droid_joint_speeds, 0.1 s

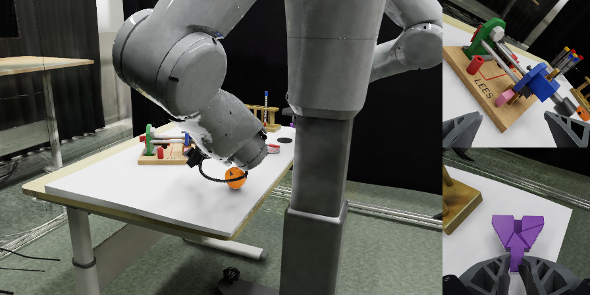R joints -134 -82 115 -108 56 13 -42, 151 -517 36, 30 -63 -72, -91 -41 -1, 11. L joints 60 -55 15 -95 -74 -41 23, 312 -66 85, 73 -62 -29, -37 -72 59, 54. Camera -139 736 389, 41 -85 -32, -90 -43 0

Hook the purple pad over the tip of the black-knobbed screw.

[-0.21, -0.04, 0.20, -0.57, 0.18, 0.31, -0.24, 1.00, 0.00, 0.00, 0.00, 0.00, 0.00, 0.00, 0.00, 0.30]
